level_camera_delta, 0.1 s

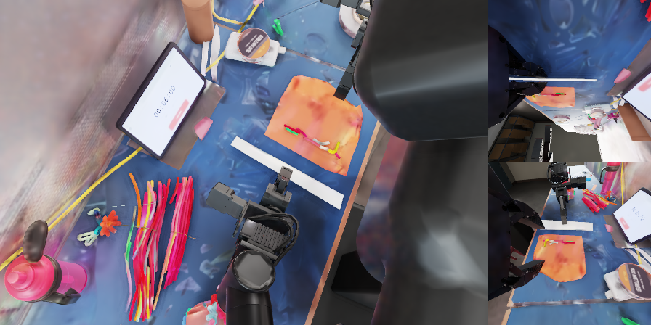R 225 828 429, -26 83 -50, 38 56 73, 82. L 97 920 257, 28 65 70, 33 -75 57, 12. Camera 949, 0 96 30, 100 0 0

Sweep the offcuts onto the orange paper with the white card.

R500500500500500500501 L493497487500500500509
